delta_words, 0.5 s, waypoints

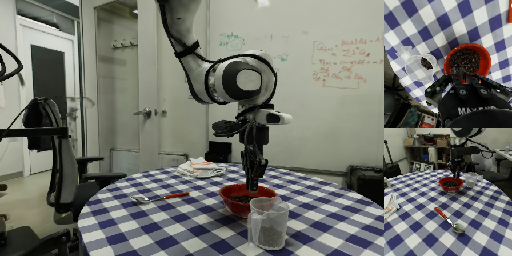R 158 206 598, -3 100 -1, -13 0 99, 19. Camera 294, 0 8 100, 100 0 0

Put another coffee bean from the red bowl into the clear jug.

R right 12 down 10 away 6 cw 1 tipright 1 close 1
